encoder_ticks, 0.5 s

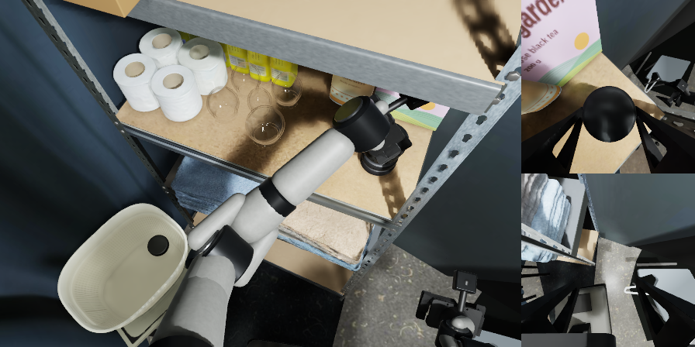R joints 44 17 16 -138 11 58 -3, 359 -287 -219, 56 -7 -83, -13 -99 0, 89. L joints -44 1 -33 -93 -9 78 -54, 604 -87 100, 27 -48 -83, -87 -50 0, 78. Torso joints 706. Base. Camera 169 67 743, 45 13 -88, 14 -99 -7
2544,2237,2229,483,2169,2712,2009,89,1544,2060,1671,995,1942,2935,1439,78,706,0,0,2048

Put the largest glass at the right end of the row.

2544,2237,2229,483,2169,2712,2009,89,1543,2063,1669,998,1942,2930,1440,90,706,0,0,2048
